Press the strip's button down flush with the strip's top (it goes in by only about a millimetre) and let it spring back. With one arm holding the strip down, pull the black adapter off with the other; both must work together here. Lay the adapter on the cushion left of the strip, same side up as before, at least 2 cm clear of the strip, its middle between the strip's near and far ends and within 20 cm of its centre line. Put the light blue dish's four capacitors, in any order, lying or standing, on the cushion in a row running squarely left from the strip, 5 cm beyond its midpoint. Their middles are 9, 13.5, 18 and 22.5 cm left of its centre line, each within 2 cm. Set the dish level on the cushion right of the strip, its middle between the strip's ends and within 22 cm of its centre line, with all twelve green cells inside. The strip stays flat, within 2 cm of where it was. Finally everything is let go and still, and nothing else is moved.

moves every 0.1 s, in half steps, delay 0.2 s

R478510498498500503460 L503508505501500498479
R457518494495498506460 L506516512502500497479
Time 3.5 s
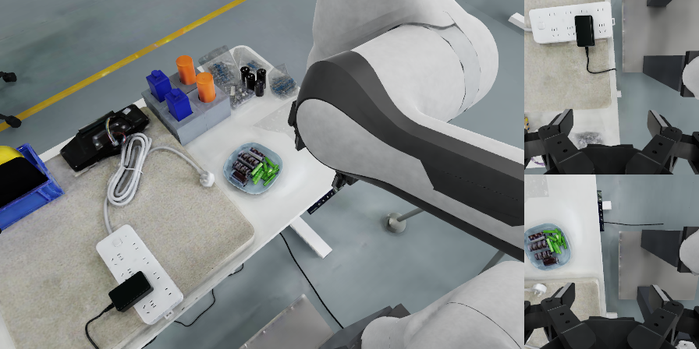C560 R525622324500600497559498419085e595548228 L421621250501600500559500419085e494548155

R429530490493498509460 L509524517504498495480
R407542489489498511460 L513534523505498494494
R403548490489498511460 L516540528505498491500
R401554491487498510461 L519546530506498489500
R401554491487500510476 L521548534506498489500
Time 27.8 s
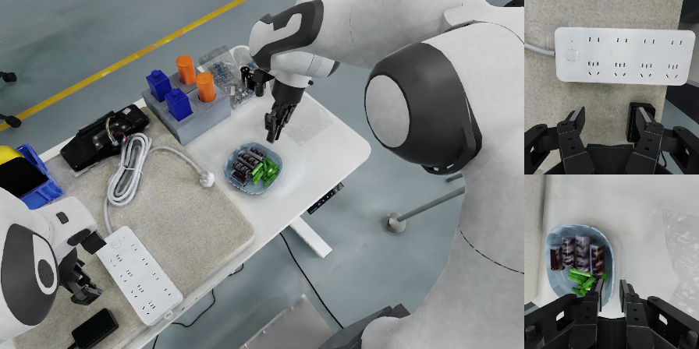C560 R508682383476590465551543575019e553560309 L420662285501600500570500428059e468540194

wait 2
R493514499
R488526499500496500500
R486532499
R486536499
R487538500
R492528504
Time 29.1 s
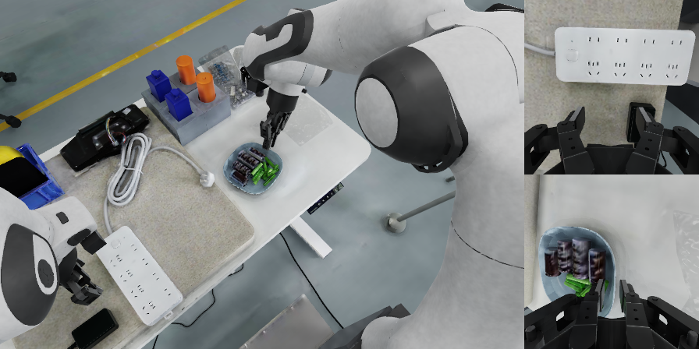C560 R505688381478590463550543575019e551562311 L420662285501600500570500428059e468540194

R494524498
R496520499
R496514499
R497510500
R499508502
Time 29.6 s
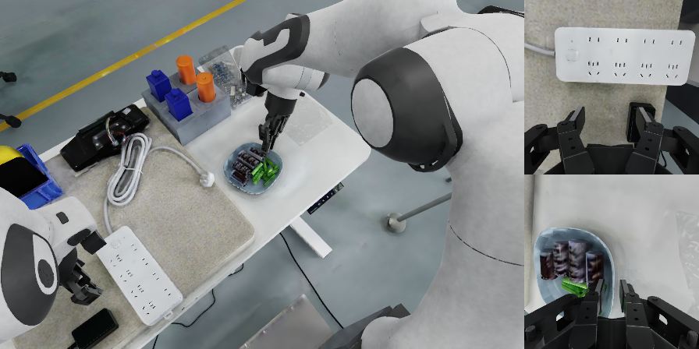C560 R505690381478590463550543575019e550563312 L420662285501600500570500428059e468540194

R499508502
R499508502
R498506499
R500506497
R498504496
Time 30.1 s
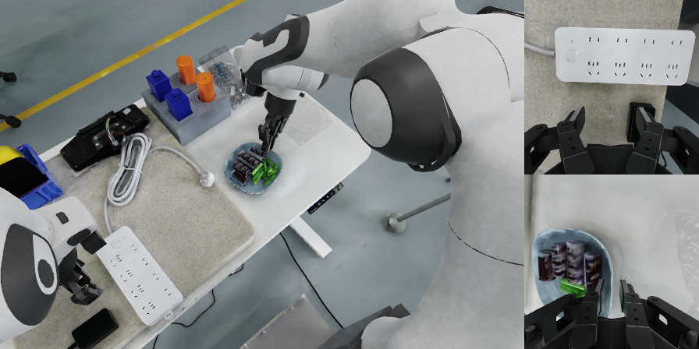C560 R505691381478591464550542576019e550563312 L420662285501600500570500428059e468540194

R499502494
R498500496
hold
R498496499
R500496500
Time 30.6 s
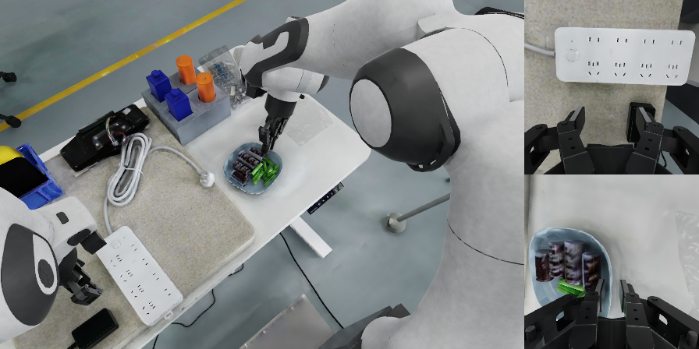C560 R505692381478591464550542576019e550563312 L420662285501600500570500428059e468540194

R500496500
hold
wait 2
R500496500500500500481
R500496500500500500481
R500496500500500500484
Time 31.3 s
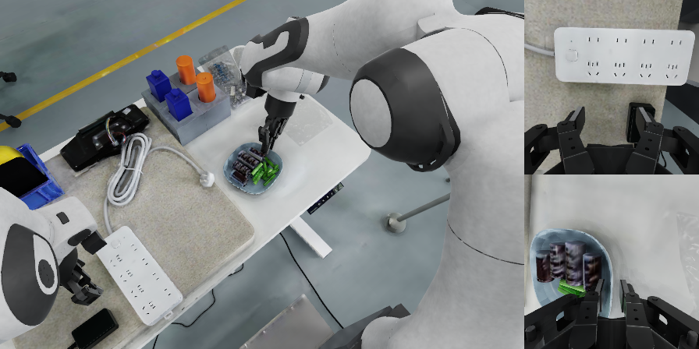C560 R504692381477590464549543576018e550563312 L420662285501600500570500428059e468540194

R503498500500498500494
R503498500500498500494
R503498500500498500494
hold
hold
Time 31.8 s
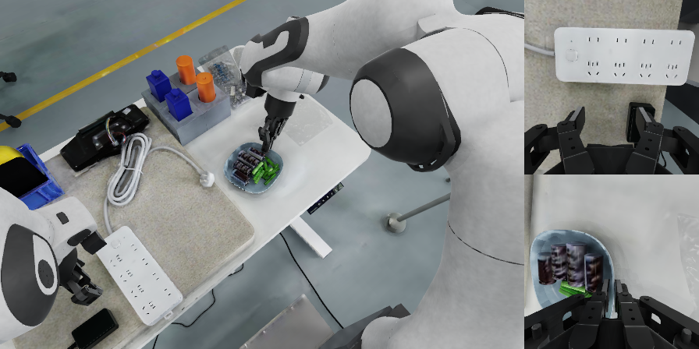C560 R504691381477590464549543576006e550563312 L420662285501600500570500428059e468540194

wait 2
R503486500
R503474500500502500494
R503464500
R502454497
R501430493498504499494
R500410487497506498494
R498386480497508498494
R496370476497510498494
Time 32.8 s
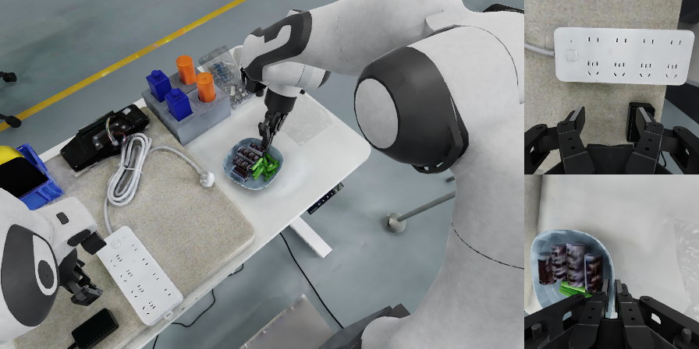C560 R504686382476591465548542577006e551561310 L420662285501600500570500428059e468540193

R485378455498512496494
R473394433498512496494
R459432412497512495494
R449462399497510495494
R450484405497508495494
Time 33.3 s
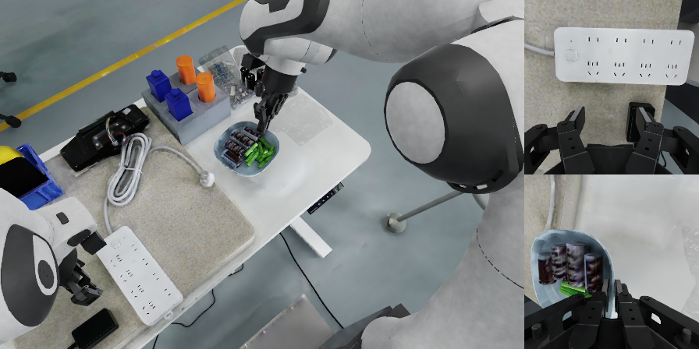C560 R500667378473590467552543574006e554553301 L420662285501600500570500428059e468540193

R448494411500510497494
R446496417501512498494
R444494416500514500494
R455490431500512500494
R453488430500512500494
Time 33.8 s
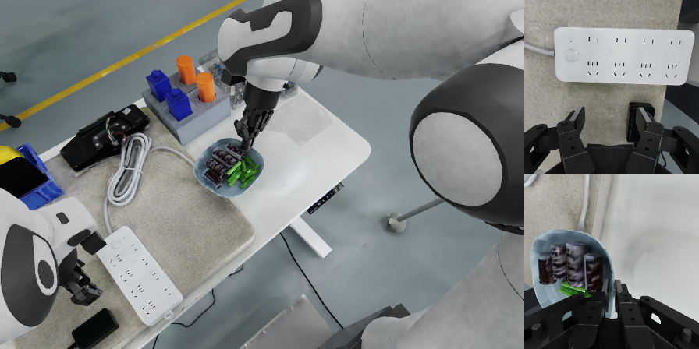C560 R492664364475590466554543573006e555548292 L420662285501600500570500428059e468540193

R451486429502512501494
R445486421502512501494
R453488433500512500494
R451486429500512500494
R450486428500512500494
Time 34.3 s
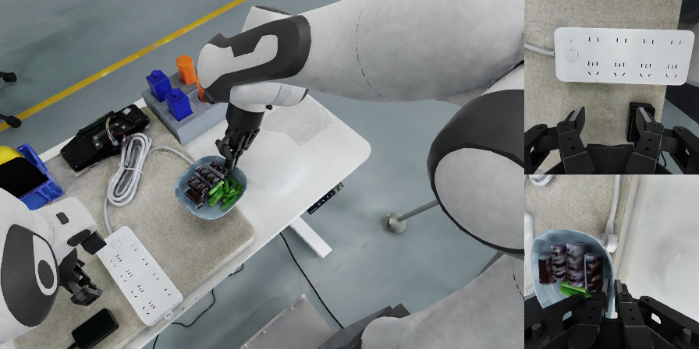C560 R482665350474590467557543571006e555546285 L420662285500600500570500428059e468540193

R454486436502512501494
R452500435502512501494
R454512436502512501494
R467510451500510500494
R476524466500508500494
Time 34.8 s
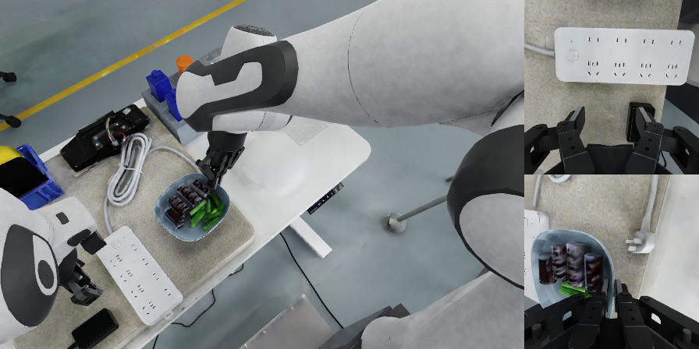C560 R474665338473591468559542569006e554544280 L420662285500600500570500428059e468540193

R483530479499508502494
R485536490499508502494
R485536493499506502494
R481536495
R477534497
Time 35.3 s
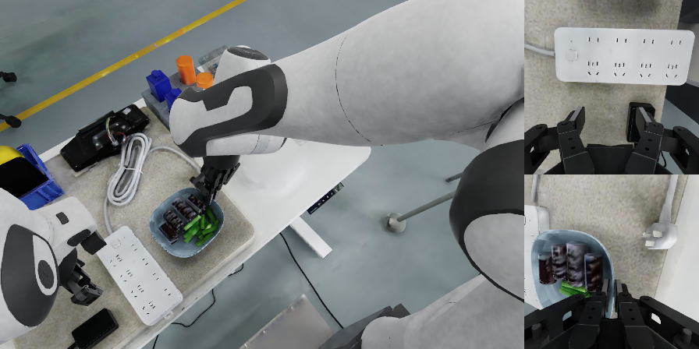C560 R472670332472591469561542568006e553544279 L420662285500600500570500428059e468540193

R476530499
R477528500
R479522501
R479520501
R479520501
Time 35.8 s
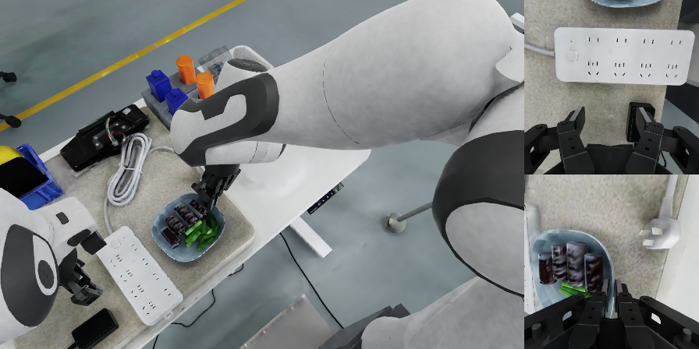C560 R472675331473591469561542567006e551545281 L420662285500600500570500428059e468540193

R479520501
R479516501
R480514500
R480510500
R479506501
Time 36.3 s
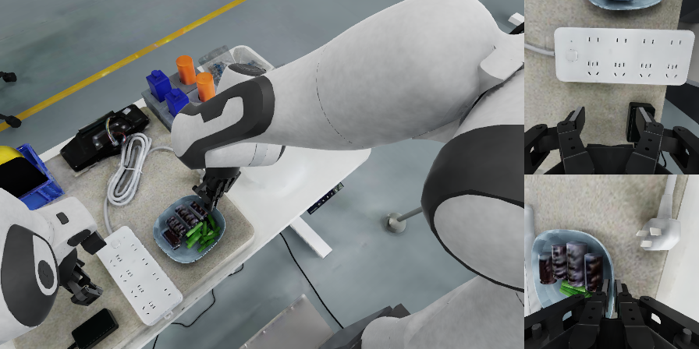C560 R472678331473591469561542567006e550546283 L420662285500600500570500428059e468540193

R479506501
R479506501
R482506501
R486504502
R489502504
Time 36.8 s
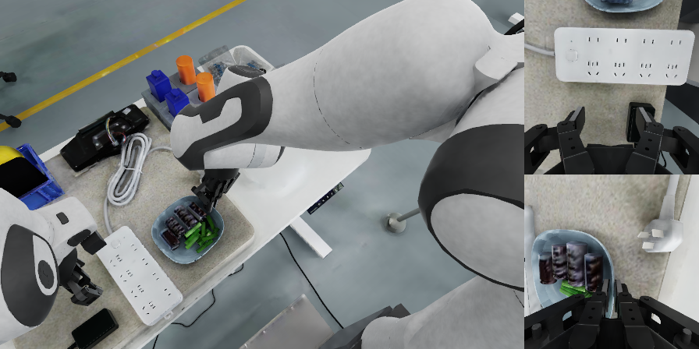C560 R471678331472591469561542567006e550546283 L420662285500600500570500428059e468540193

R492500507
R496500505
hold
hold
hold
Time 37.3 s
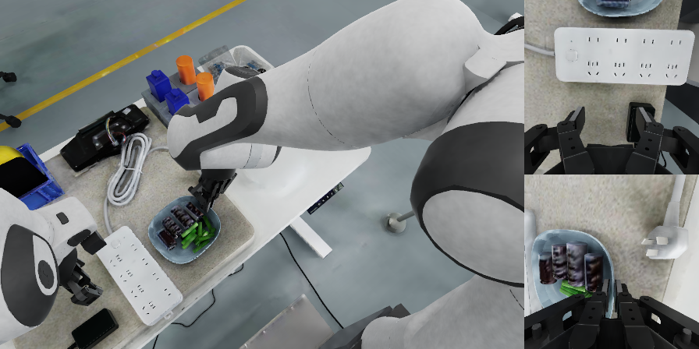C560 R469679331471590469561543567006e549547284 L420662285500600500570500428059e468540193

hold
R503500500500500500514
R503500500500500500512
R503500500500500500512
hold
hold
